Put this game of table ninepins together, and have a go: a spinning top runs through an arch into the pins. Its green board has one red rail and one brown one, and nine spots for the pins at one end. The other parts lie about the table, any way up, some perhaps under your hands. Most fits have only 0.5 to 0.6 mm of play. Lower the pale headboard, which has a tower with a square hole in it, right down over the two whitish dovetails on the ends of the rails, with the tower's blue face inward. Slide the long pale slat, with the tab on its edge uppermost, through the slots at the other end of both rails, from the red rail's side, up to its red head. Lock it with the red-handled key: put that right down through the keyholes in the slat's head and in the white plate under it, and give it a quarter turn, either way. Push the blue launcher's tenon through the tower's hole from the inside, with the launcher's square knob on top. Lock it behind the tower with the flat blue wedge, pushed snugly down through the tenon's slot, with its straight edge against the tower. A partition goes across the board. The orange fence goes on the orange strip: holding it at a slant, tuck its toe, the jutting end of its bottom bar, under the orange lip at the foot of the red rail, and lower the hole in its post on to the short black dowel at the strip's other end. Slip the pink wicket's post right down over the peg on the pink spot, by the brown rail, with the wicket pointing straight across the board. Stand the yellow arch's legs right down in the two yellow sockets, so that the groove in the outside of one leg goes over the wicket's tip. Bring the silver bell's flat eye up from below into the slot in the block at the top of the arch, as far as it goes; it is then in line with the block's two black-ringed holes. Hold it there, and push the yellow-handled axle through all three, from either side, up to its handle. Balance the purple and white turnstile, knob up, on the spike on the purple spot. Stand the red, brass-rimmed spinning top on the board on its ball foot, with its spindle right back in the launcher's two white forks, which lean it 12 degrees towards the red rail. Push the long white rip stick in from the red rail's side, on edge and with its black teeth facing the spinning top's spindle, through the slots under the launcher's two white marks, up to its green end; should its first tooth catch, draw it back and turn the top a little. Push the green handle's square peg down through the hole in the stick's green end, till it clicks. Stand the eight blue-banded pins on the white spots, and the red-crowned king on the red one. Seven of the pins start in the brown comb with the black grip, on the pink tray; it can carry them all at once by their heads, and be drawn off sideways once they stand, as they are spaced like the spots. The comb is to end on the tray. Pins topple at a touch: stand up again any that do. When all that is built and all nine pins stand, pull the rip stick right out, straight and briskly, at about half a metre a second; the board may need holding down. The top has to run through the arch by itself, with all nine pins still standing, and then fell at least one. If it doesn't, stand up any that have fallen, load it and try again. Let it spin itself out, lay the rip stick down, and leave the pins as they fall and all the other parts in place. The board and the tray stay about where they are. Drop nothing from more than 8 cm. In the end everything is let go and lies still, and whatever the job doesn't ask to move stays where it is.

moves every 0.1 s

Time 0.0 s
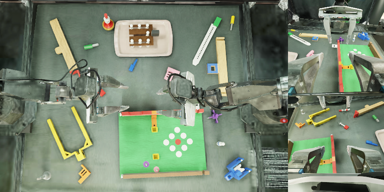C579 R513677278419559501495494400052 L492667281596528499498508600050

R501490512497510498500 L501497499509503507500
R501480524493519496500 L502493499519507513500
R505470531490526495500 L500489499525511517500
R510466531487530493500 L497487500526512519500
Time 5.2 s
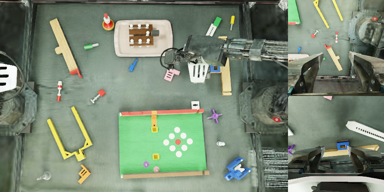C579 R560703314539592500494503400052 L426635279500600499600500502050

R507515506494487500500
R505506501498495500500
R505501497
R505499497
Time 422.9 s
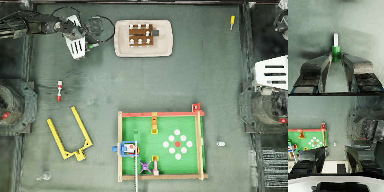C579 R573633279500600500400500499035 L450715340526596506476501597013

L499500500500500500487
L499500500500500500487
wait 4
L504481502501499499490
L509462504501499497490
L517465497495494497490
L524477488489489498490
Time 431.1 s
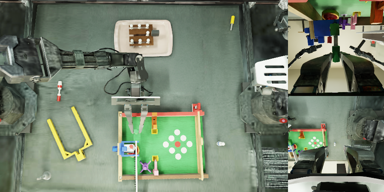C579 R573633279500600500400500499035 L495687254503526403400502498013

L498507500
L498508500
L498509500501500501490
L498510500
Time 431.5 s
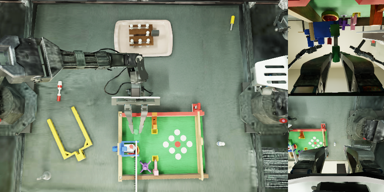C579 R573633279500600500400500499035 L495687254503525403400502498013

L498511500
L497513500
L497515500
L498516501
L497518500
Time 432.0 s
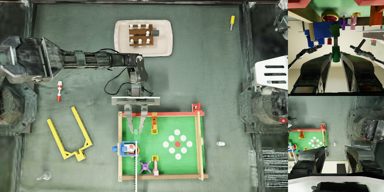C579 R573633279500600500400500499035 L495689254503525403400502498013

L498519500502500502490
L498512500
L497509500
L497508500501500501490
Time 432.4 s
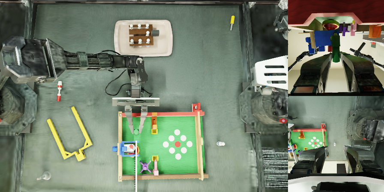C579 R573633279500600500400500499035 L495692254502526403400502498013

L497508500
L497508500
L497508500
L497508500
L497508500
L497508500
L497508500
L497508500
L497508500
L497508500
L500508501502500501490
L503508501503500499490
L501510501503500500490
L499512501503500501490
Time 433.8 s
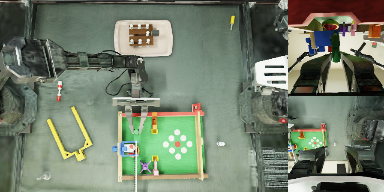C579 R573633279500600500400500499035 L495692254502527404400503499013

L497514501503500502490
L497515500503500503490
L496516500502500503490
L496517501503500503490
L496516501503500503490
L496516501503500503490
L496516501503500503490
L496516501503500503490
L496516501503500503490
L496516501503500503490
L496516501503500503490
L496516501503500503490
L496516501503500503490
L496516501503500503490
L496516501503500503490
L498510502503500501490
L500504502503500499490
L500505501
L500505501
L500504502502500500490
L500503501
L500503501
L500503501501499501490
L499502501
L499502501
L499502501
L499501501
L499501501500500501490
L499500501
L499499500
hold
L499499499
L499500497
L499500497
L499500498
L499500498
L499500497
L499499498
L499499498
L499499498
L499499498
L498500498
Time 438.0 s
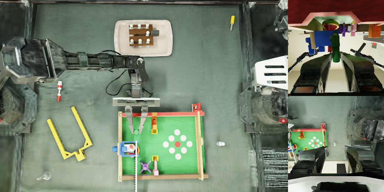C579 R573633279500600500400500499035 L495692254502527404400502499013

hold
hold
hold
L500500500499500500522
L500500500499500500522
